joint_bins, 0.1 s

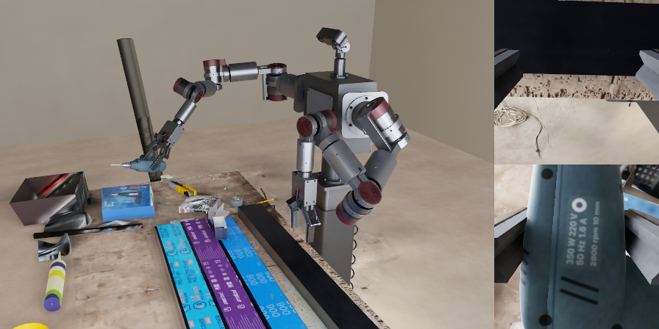R joints -5 64 17 -61 57 58 33, 684 -158 199, 67 26 -70, 37 -93 1, 57. L joints 35 46 -65 -113 -80 129 -69, 318 470 141, 0 -1 -100, 3 -100 1, 82. Camera 938 1678 865, -32 -88 -34, -94 34 0

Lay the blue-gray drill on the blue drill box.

122 132 138 146 128 123 112 52 128 128 128 128 128 128 128 252
